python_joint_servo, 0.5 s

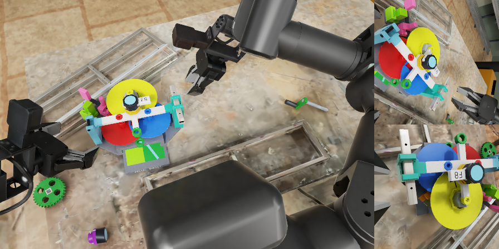R joints -90 -53 70 -114 -49 71 50, 466 -141 276, 13 45 -88, 97 -25 2, 38. L joints 52 90 70 -141 99 45 -2, 376 161 327, 50 -65 -58, -80 -61 0, 106. Camera 12 44 877, 48 -18 -86, -35 -94 0
right.servo_j([-1.566, -0.930, 1.221, -1.989, -0.857, 1.243, 0.869])
right.gripper.move(0.038)
left.servo_j([0.901, 1.565, 1.230, -2.460, 1.735, 0.778, -0.029])
left.gripper.move(0.106)

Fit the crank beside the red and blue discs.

right.servo_j([-1.540, -1.115, 1.292, -2.056, -0.768, 1.152, 0.902])
right.gripper.move(0.044)
left.gripper.move(0.107)
